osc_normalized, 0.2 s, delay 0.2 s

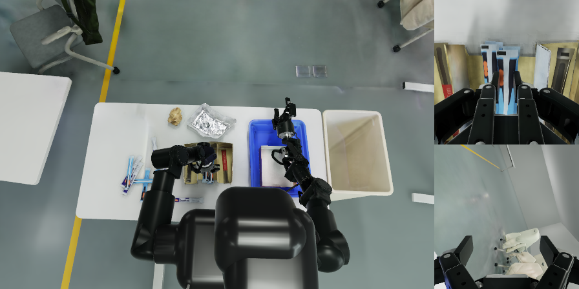R 597 -214 208, 99 6 -14, 16 -35 92, 87. L 293 117 51, -13 0 -99, -5 100 0, 20. Camera 34 57 1351, 30 1 -95, 4 -100 0

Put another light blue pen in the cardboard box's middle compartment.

[0.000, 0.000, 0.000, 0.000, 0.000, 0.000, -1.00, 0.002, -0.003, 0.000, 0.001, 0.003, -0.003, 0.20]
